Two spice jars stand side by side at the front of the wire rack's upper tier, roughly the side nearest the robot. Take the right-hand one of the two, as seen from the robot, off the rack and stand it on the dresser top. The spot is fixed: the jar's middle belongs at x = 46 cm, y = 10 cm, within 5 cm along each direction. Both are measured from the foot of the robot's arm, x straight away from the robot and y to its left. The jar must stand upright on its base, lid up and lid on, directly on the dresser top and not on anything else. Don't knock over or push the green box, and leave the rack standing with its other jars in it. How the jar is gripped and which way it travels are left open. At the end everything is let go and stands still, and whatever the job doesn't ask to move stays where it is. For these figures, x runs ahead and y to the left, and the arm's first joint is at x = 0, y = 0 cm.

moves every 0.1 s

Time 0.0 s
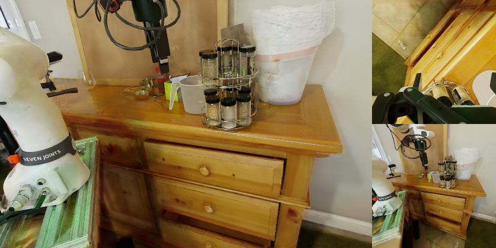C527 R480533390501599514468487594088e363447358

R508491503500493498500
R515481506500487497500
R525473510500481495500
R531468512499477495500
R536469513499476496500
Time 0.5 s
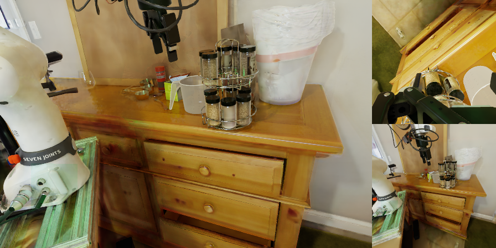C527 R486526393505599515451489586088e365446357

R538472513498475497500
R540476512497475497500
R541479512497475497500
R531486508497483498500
R530489508497484498500
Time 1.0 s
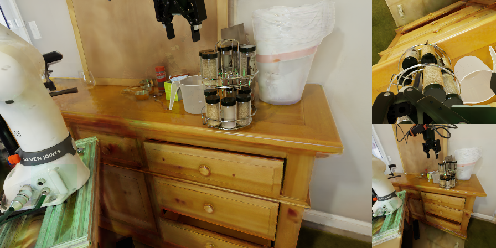C527 R498519398506598516428493569088e376442357

R528491507497485498500
R528491507498485497500
R523492505498489498500
R522495504498490498500
R520498504498491498500
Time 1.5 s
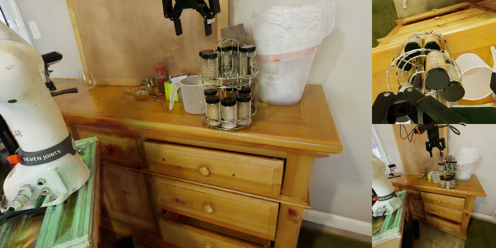C527 R504517400506598516419496558088e383440358

R520499504499491498500
R519500504499492498500
R518499504499493498500
R517499505499494498500
R517499505499494498500
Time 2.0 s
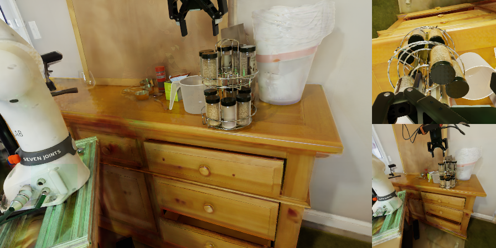C527 R508518401507598516414497551088e387439359

R515498505499494498500
R513498503499496498500
R510497502499497499500
R509497501
R508497501
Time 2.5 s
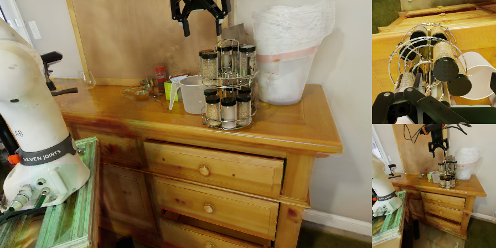C527 R510518402507598516412499548088e389438360

R507497501
R506498500
R504499500
R502500499
hold
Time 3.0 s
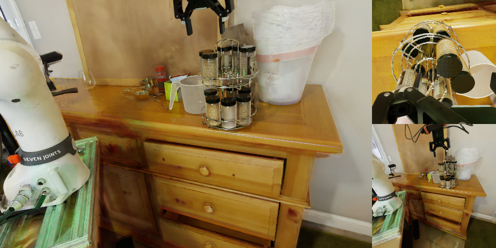C527 R512517403507599516412499547088e390438360

hold
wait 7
R499509500506499497500
R500519501512498494500
R500529504517498492500
R497534507521498491500
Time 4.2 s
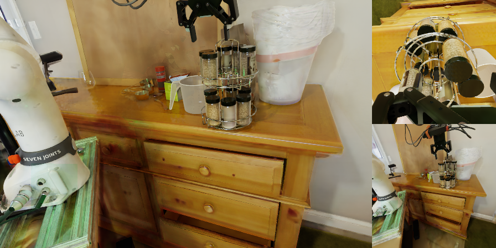C527 R515523401511597523411500545088e391438359

R494533511522498490500
R492530513522498490500
R492524514516499493500
R492518513511500495500
R493508512507501497460
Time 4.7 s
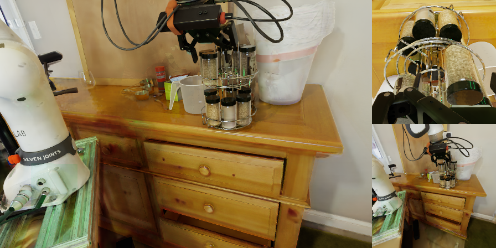C527 R515535403517591538409500542088e391439354

R495500511506501497460
R496497508506502498460
R496496506506502498460
R496496505505502498460
R496496505505502498460
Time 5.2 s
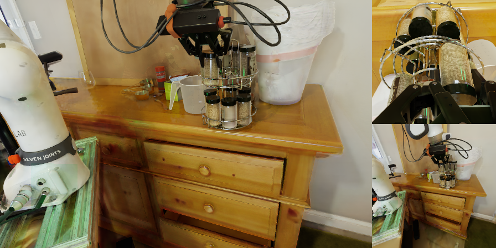C527 R515536404518590540409500542043e391439354

R496497504504501498460
R497496504503501499460
R498496503502500499460
R499496502
R500497501
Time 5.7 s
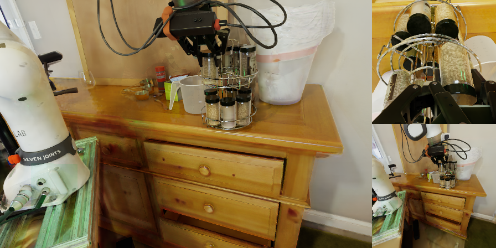C527 R514535405520588543410499543043e390439353

hold
hold
R500490500
R500481499
R501464498
R500450497
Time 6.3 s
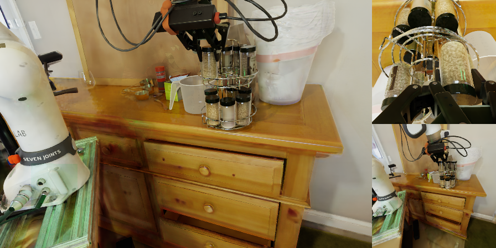C527 R514530406520587545409500542043e388440351

R500459496
R501473493497502502490
R500490491495502502490
R499501490494502503490
R499503490494502503490
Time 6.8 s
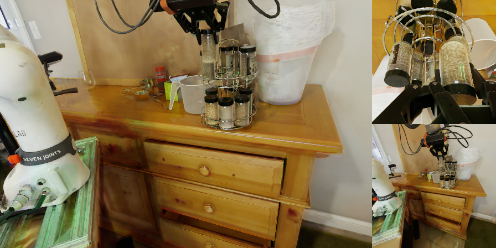C527 R514521407521586547409500541043e385441350

R500503490494502503490
R501502492495502502490
R502501495497501501490
R503501497
R503501499
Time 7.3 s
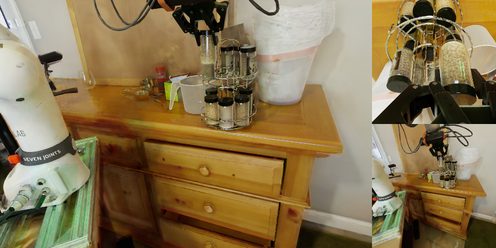C527 R513521405520588543410500543043e384441351

R503501499
R503502500
R503502500
R503503500
R502502500
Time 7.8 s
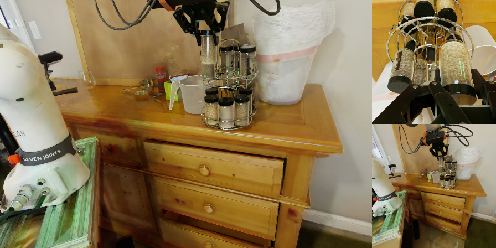C527 R514521404520588543410500543043e384441351

hold
hold
hold
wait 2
R486493503500502500490
R473486506500505499490
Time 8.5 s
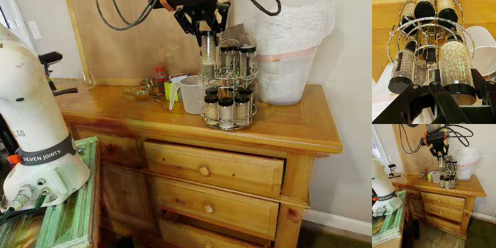C527 R514521405520589542410499544043e384441351

R472486506500504499490
R461494507501506498490
R453505507502508498490
R446514507502510498490
R454513506501508497490
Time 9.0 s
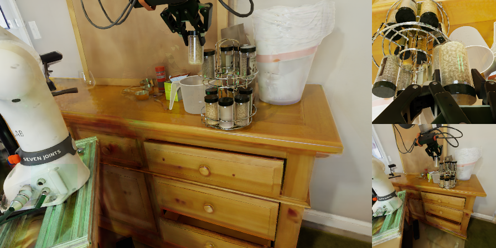C527 R503521409521589540414498551043e375444350

R457518507501508496490
R460522508501509495490
R460527509501511495490
R467523506501509495490
R470526507502509495490
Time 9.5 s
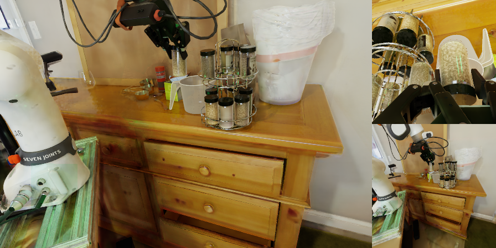C527 R491530413526589536419500559043e364449349

R473529508502510495490
R474535510502511495490
R478528509502509496490
R485531510503509496490
R492533511504510496490
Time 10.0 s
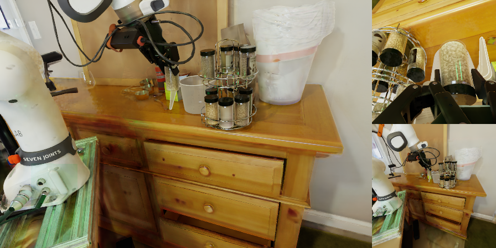C527 R484542418531589534426500567043e360450352

R498539511503511495490e489493578
R503536502500510496490e496492570
R513543498498509496490e529478555
R520546498498508498490
R524547501499507499490
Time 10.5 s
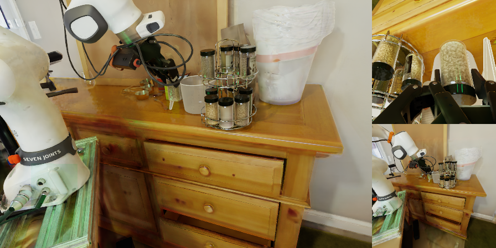C527 R485553421539586532433503574043e362446370

R520538502499505500490
R519536504499503501490
R518530504
R518526501
R516523499
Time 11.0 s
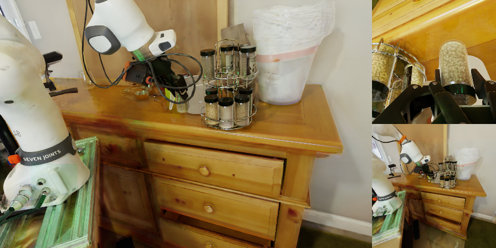C527 R490564424538587531434502575043e386438374

R513518497
R510516495
R507513494
R505511493
R505511492498502499490
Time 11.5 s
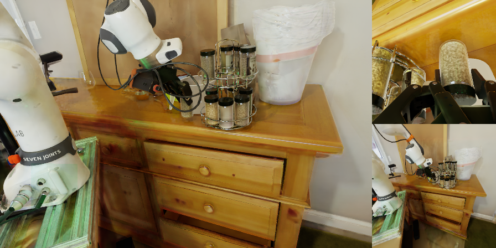C527 R493570425538587533434500575043e400437377

R504511492498502499490
R504512491497502499490
R504509489497502499490
R504507488497502499490
R502504487497502499490
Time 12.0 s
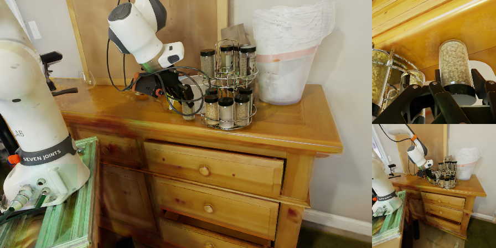C527 R495572426538586533434500575043e405437380

R500503488497502499490
R499502488497502499490
R498502488497502499490
R499502490497502500490
R499502493
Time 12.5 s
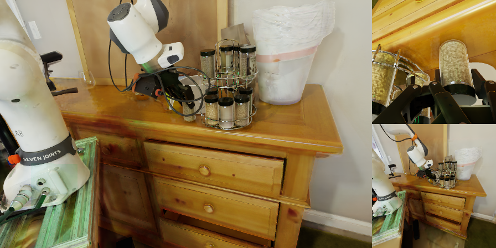C527 R495573424540586531435502576043e406437380

R498502496
R498502497
R497502498
R497502499
R497502499
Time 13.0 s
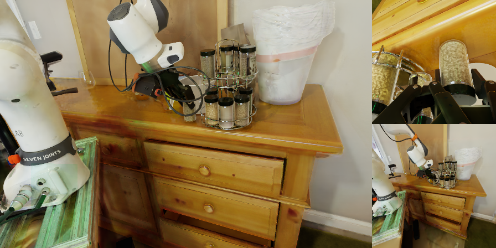C527 R495573423540587530436503577043e406437380

R497502499
R497502499
R496502499
R496502499
R496502499
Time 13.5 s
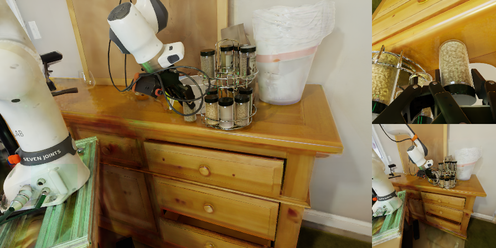C527 R495573423540587530436503577043e406437380

R496502499500499500516
R496502499500500500516
R497502499500500500516
R497501500500500500511
R502497504
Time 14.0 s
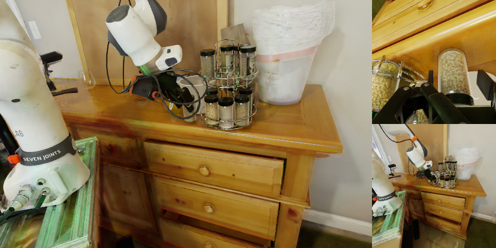C527 R493575421538588529436503577059e406437380

R506494506
R507493506
R507493505
R506495504
R503497502
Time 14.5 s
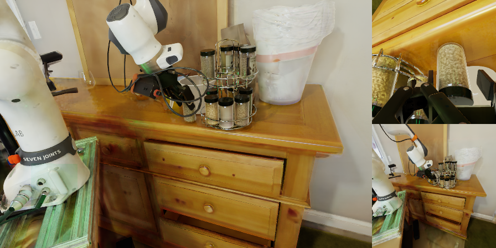C527 R494573423539587530436503576059e405437380

hold
R495489495
R490479491
R482464486500500500510e417503467
R470451482501500500510e379513467
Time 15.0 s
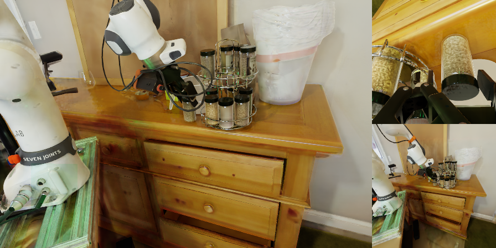C527 R496569424539587529436503576064e400438379

R460442476502500500528e348529470
R454437466501500500519e320554496
R462453461498501499518e349554505
R473472462496503497500
R483491469495503498500
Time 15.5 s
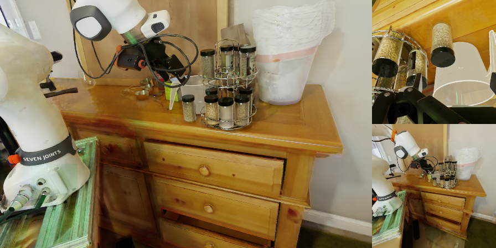C527 R488551421539585534434501575088e361446376

R488504480496503501500
R492508487497502503500
R494508491497502504500
R495506493498502503500
R497503495
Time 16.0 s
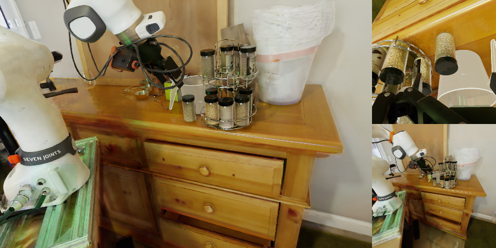C527 R485552417539587531435502576088e355450376

R498501497
R499499498
R499498499
R500498500
R500498500
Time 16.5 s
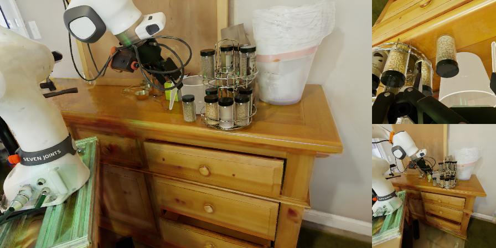C527 R485553416539587530436502577088e355450377

R500498500
hold
hold
hold
hold
